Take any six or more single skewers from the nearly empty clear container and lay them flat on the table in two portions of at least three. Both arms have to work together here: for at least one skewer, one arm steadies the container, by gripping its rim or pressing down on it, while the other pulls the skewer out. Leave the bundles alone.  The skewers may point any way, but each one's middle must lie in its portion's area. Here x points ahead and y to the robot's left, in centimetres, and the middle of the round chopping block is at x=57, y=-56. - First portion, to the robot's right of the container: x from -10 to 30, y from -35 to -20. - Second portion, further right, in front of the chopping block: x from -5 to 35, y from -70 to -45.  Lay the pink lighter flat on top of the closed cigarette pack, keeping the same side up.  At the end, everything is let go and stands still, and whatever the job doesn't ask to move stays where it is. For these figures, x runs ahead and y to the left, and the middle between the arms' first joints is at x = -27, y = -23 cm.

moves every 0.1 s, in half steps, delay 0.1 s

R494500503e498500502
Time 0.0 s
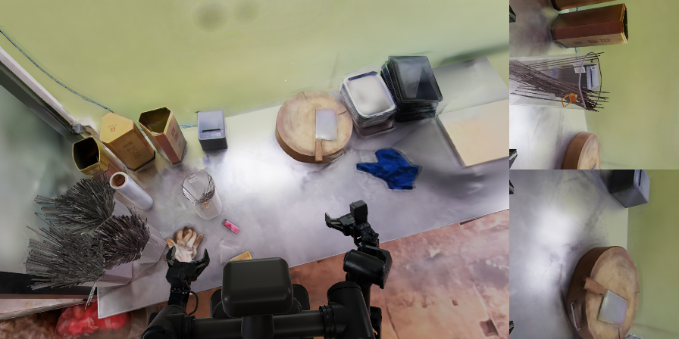C567 R572784333471558576594501535107e574779221 L438781298508525597600500492107e431741163

R478504513502498502500e495504507
R454506529506494503500e490506515
R429508540505492505500e483510524
R402506546507490507500e478512532
R377502553511488507500e475512537
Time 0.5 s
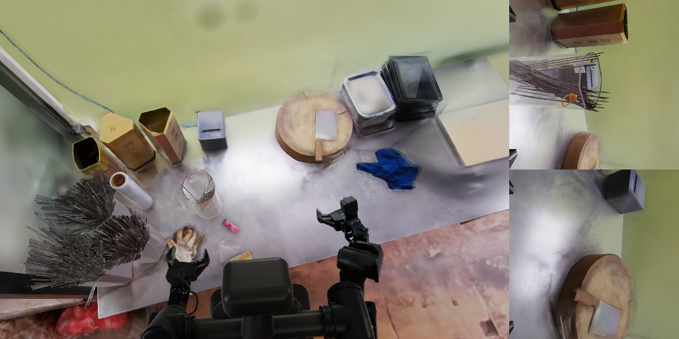C567 R562785339467555577592501538107e572780225 L438781298508525597600500492107e431741163

R356498553511488507500e471512541
R337490548511486509500e468512548
R319480542513482510500e464510550
R309472529515482508500e462508550
R301466512515482508500e462506550
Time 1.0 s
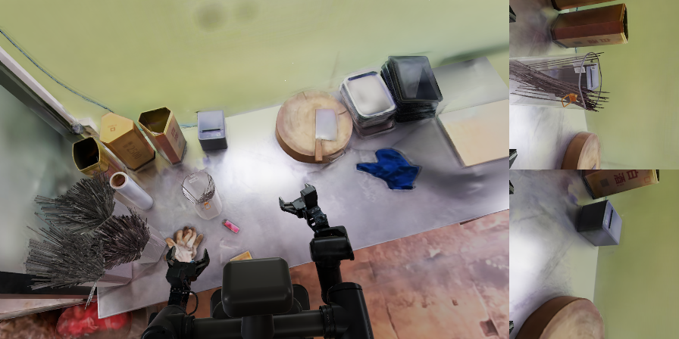C567 R524783351457544578588502548107e564783235 L438781298508525597600500492107e431741163

R299462493515482508500e464502548
R305458478515484506500e464500548
R313458461514484504500e464498548
R327460446512484503500e464496544
R345466436512484501500e469494538
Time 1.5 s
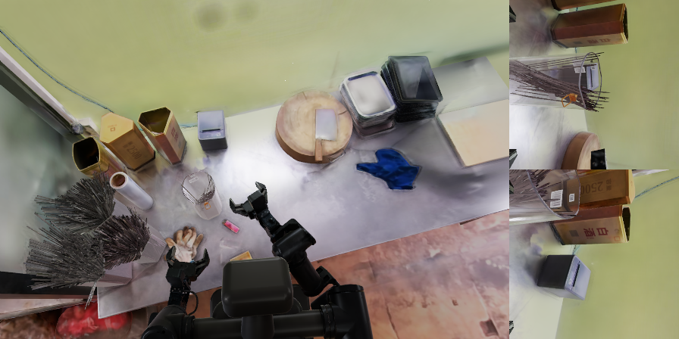C567 R477774347446532578582499558107e555783246 L438781298508525597600500492107e431741163

R363472431512486499500e473494535
R386478429510488499500e478494532
R407484434508490499500e481494526
R428490445508492499500e485494520
R449494457506494499500e488496515
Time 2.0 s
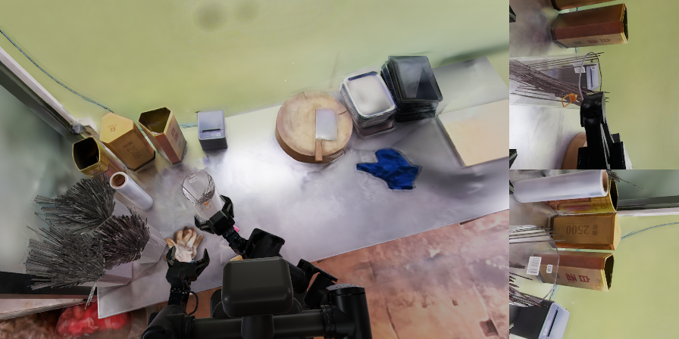C567 R448768331439525575577494564107e549782254 L438781298508525597600500492107e431741163

R471498474e493498509
R487498488e498498504
R496498498
hold
hold
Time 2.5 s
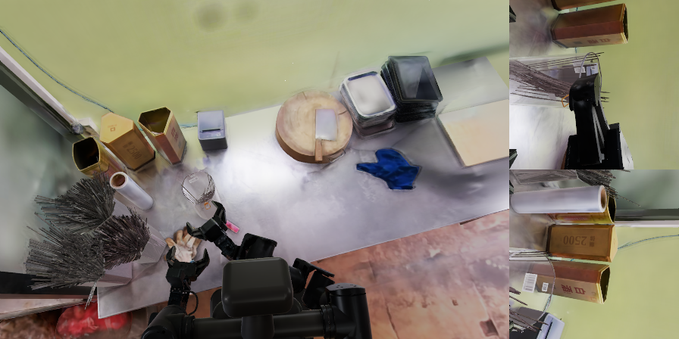C567 R443768326438524574575492565107e548781256 L438781298508525597600500492107e431741163

hold
R481510522500500500460
R462518544500500500460
R473514539500500498460e490486547
R475510539502502498460
R471512539502502500463
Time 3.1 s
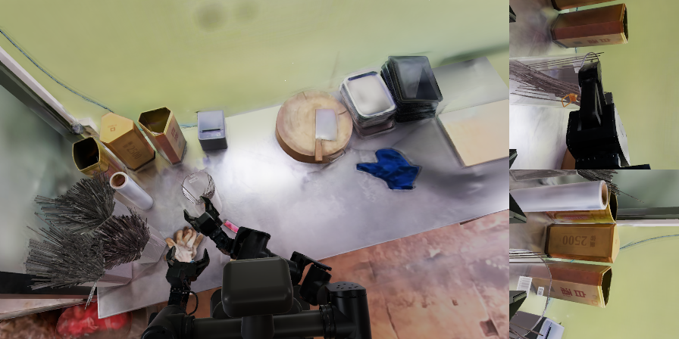C567 R438770332438524574575493565060e545779262 L438781298508525597600500492107e431741163

R471516539502500498476
R483504524502500498490
R488504519
R484506518e502482536
R485508520e500482536
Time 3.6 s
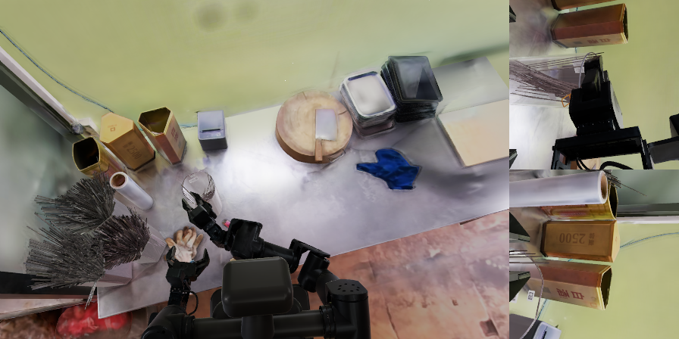C567 R432773339438524575576493565030e544775272 L438781298508525597600500492107e431741163

R492504519
R494506515
R493506509
R491504507e505484527
R493502507e504482529
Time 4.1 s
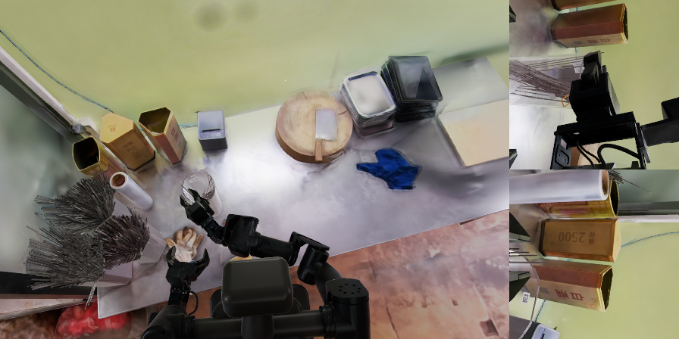C567 R429775342438524575576493565030e543772277 L438781298508525597600500492107e431741163

R496502514
R497504512
R497504506
Re506490517
Re508490517
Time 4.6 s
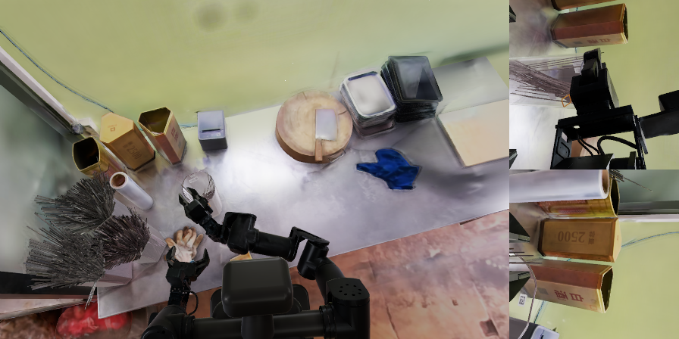C567 R428775344438524575576493565030e543770281 L438781298508525597600500492107e431741163

R503500504
R504502502
hold
hold
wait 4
R500500500500500500470
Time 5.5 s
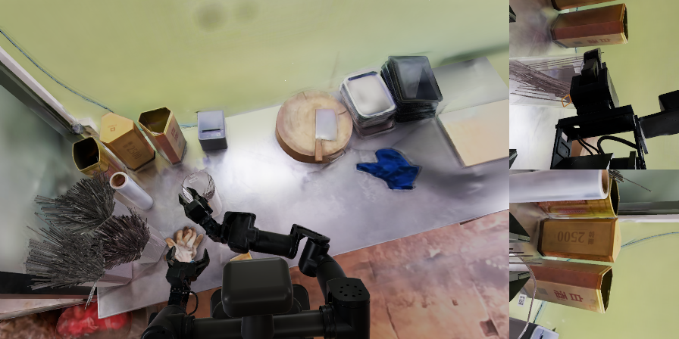C567 R428775344438524575576492565030e544769283 L438781298508525597600500492107e431741163

R500500500500500500471
R500500500500500500482
hold
hold
hold
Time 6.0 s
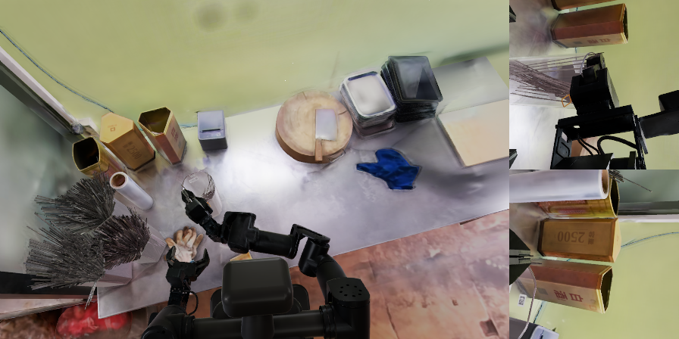C567 R428775344438524575576492565003e544768283 L438781298508525597600500492107e431741163

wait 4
R502470502
R503440506
R503408508
R499394506e492460545
R498384504e494442562
R499378506506500503499
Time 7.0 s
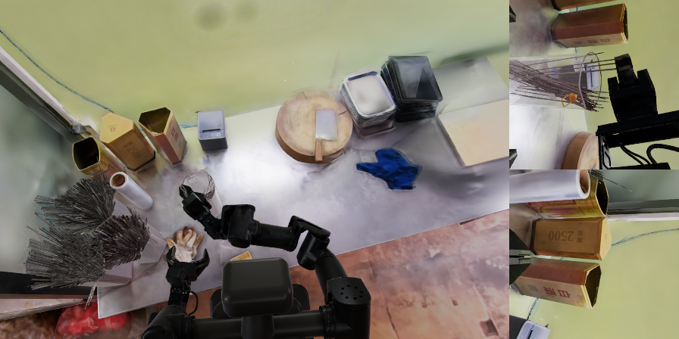C567 R429760344439526574576493565003e543762289 L438781298508525597600500492107e431741163

R499376506506500501499
R496376503e495404570
R497370506506498501499
R499374508506500501499
R505380507506498499499
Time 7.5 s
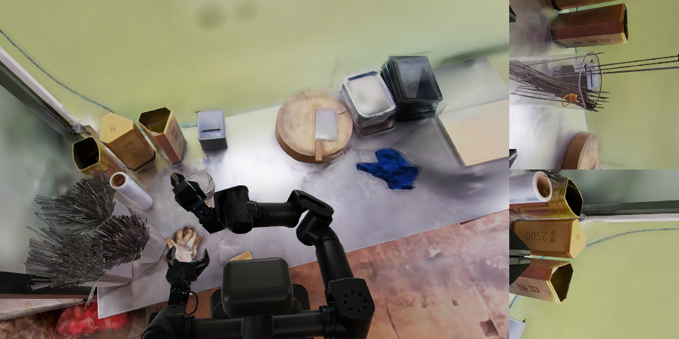C567 R429732344438526574575493565003e542742305 L438781298508525597600500492107e431741163

R509382505509496495499
R519388506509494489499e514392534
R528392505512490483499e525380529
R543396511517488478499
R549400512515486476499
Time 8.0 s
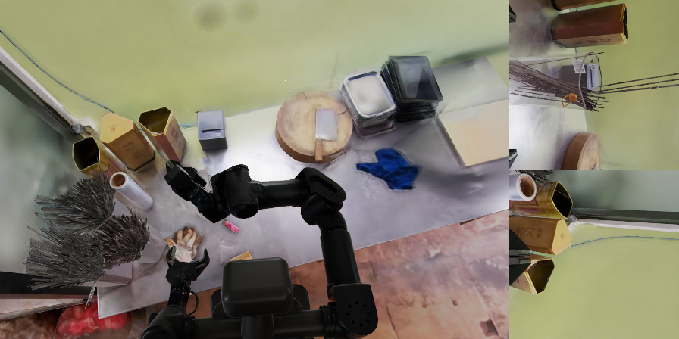C567 R434707344436530571569482570003e544717313 L438781298508525597600500492107e431741163

R553402511515486474499
R553400511515486474499e548366490
R551400508515486474499e549364480
R557400513520486472499
R535436508512492483499
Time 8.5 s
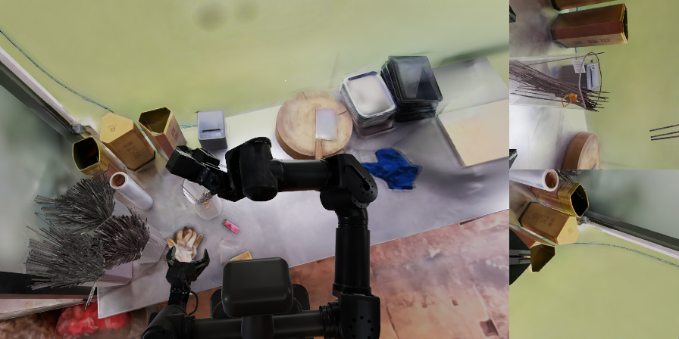C567 R446687345433539563549459577003e554689312 L438781298508525597600500492107e431741163

R513468506506500497499
hold
hold
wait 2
R500508504e498504502
R500532518500504496499e498510504
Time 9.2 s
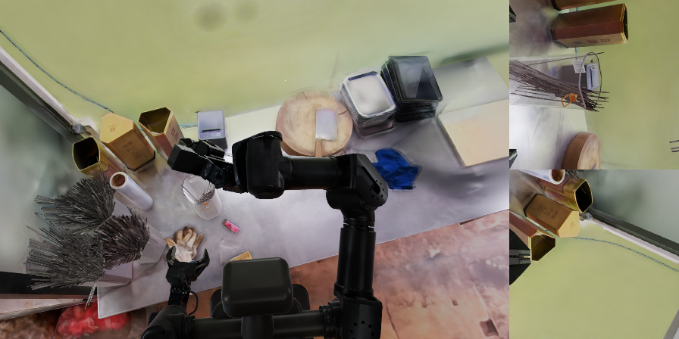C567 R449681347434539564546453576003e556682310 L438781298508525597600500492107e431741163

R499566538501508490499e495520507
R501598557504510482499e495530509
R504628565505508478499e495540511
R508656567507506473499e494550513
R518682567508506469499e494558513
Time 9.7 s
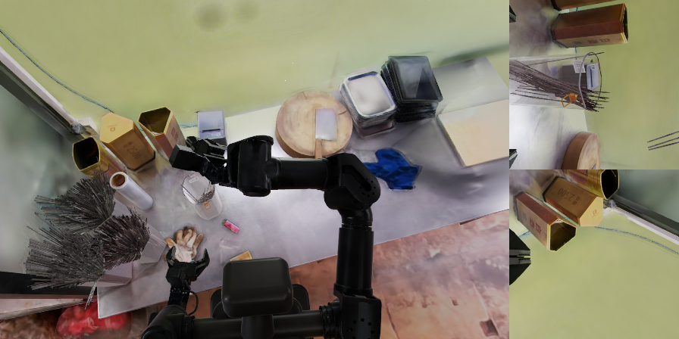C567 R450701359444543571544444570003e555689312 L438781298508525597600500492107e431741163

R525702558508502465499e497564512
R533718544509498461499e497570510
R539728527509492457499e497574508
R543732507509486457499e500576504
R546732484507480457499e502578500
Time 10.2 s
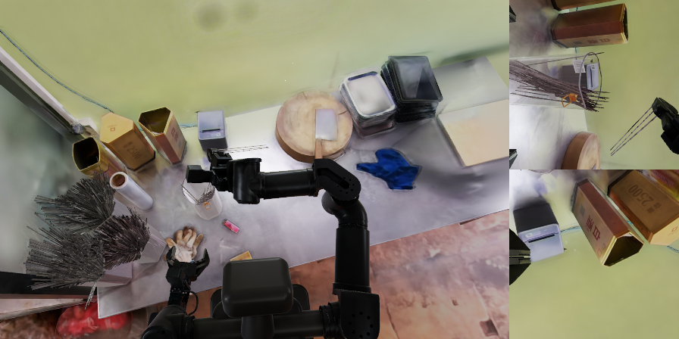C567 R457751373458550576521424562003e554705314 L438781298508525597600500492107e431741163

R553730462503476456499e502578496
R556724442501472456499e505576493
R556710424499466458499e505572491
R556696408496464463499e508566487
R556676402496466467499e508560487
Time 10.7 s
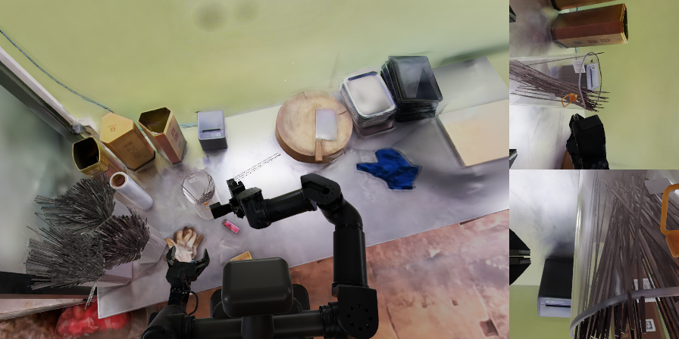C567 R469804362460561569476421556003e555722313 L438781298508525597600500492107e431741163

R559654400496468469499e508552485
R552626404493470475499e508544487
R541600414492474481499e505534489
R532572437496482485499e505526491
R521542460497490492499e503516494
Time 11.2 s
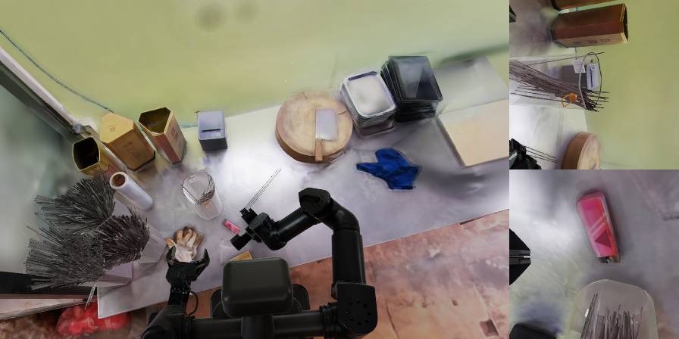C567 R481835341458572556446431548003e557733310 L438781298508525597600500492107e431741163

R506518481496496498499e500506498
R499504496
hold
hold
hold
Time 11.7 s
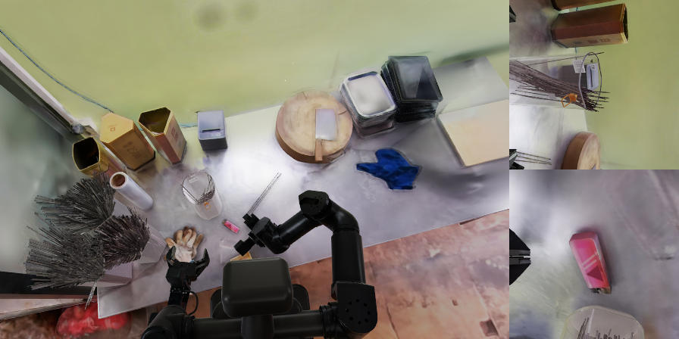C567 R483839337458574553443433548003e557735310 L438781298508525597600500492107e431741163

hold
R498496498502500500540
R496494498502498500540
R493492491500498500539
R493490491500500500520
R490482487498500500508e515508496
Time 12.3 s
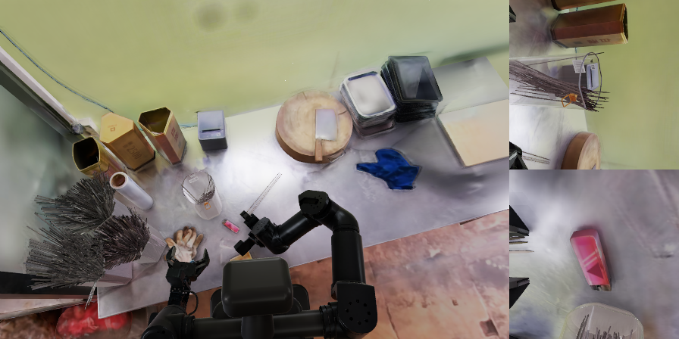C567 R483838337458573554442433547045e557735310 L438781298508525597600500492107e431741163

R486472482e516506498
R488462480496504503500
R486452482495506505500
R485438494495510511500
R484434496490514517500
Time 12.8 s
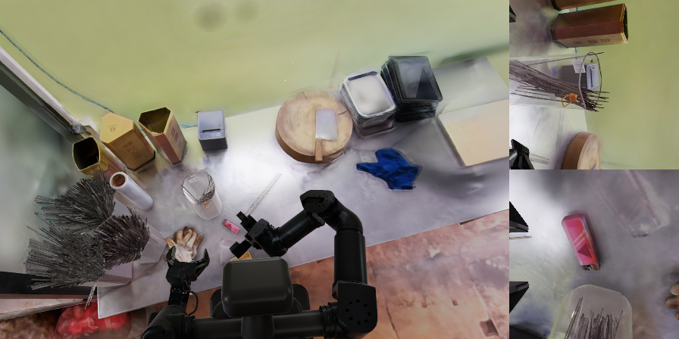C567 R480829333458574553445433550050e560734310 L438781298508525597600500492107e431741163

R485436506487520521500
R487442510485524524500
R489446511485524526500e544524483
R489450511485524526500
R489452509483526526500
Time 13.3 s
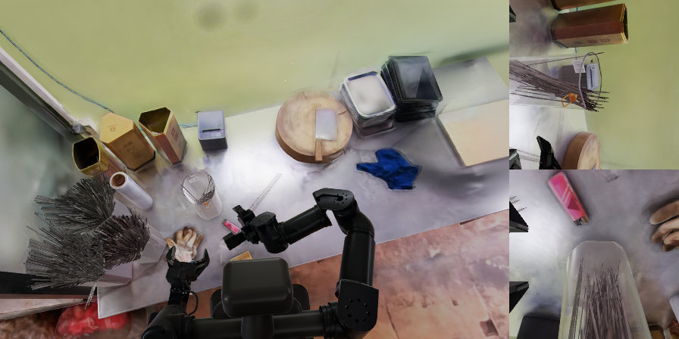C567 R476814335453571552469431566050e569734308 L438781298508525597600500492107e431741163

R489450509483526526500
R487448508483524526500
R489450509483524524500
R489450511483526524500
R487450510483524526500
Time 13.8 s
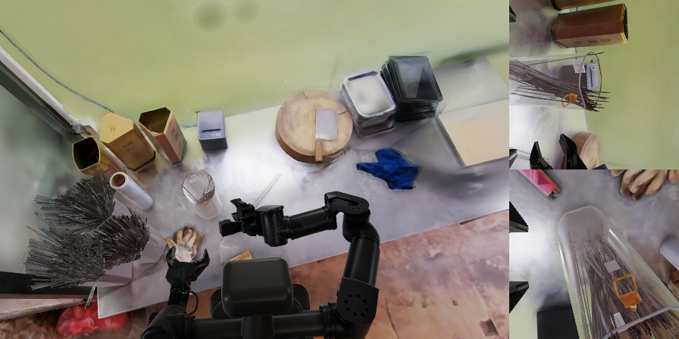C567 R473801337450568553500439579050e575741304 L438781298508525597600500492107e431741163

R487450510483524526500
R491450511483526526500
R487448508483524526500
R483450506483524526500
R483450508483524526500
